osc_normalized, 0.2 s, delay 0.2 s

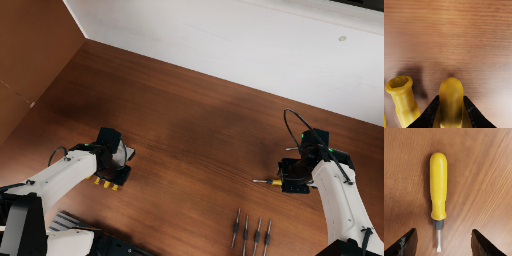R 387 -234 69, -2 0 -100, -95 -31 2, 46. L 210 300 16, -2 0 -100, 1 -100 0, 17. Camera 164 3 771, 38 15 -91, 36 -93 0

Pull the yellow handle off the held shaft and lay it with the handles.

[0.003, 0.005, 0.003, 0.000, 0.000, 0.000, 0.00, -0.001, 0.002, -0.001, 0.000, 0.000, 0.000, 1.00]
